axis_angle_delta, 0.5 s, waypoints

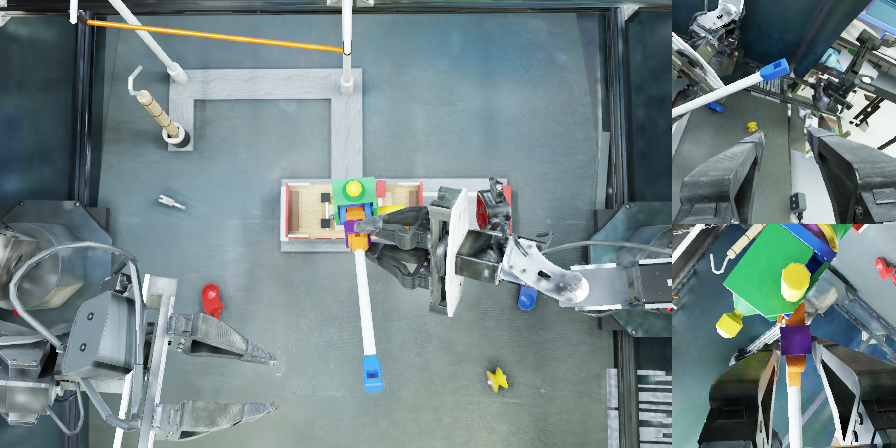R 33 -17 255, 26 88 -39, -73 -9 -68, 22. L -98 72 401, -12 -95 -30, -89 -3 45, 30. Camera -3 4 857, 8 2 -100, 1 -100 -2

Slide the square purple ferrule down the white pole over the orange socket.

right position: 0.2 -0.1 -0.7; rotation: -0.98 -0.17 -0.11 0.5; gripper: 0.0
left position: 0.0 0.0 0.0; rotation: -0.73 -0.57 -0.38 0.1; gripper: 3.0
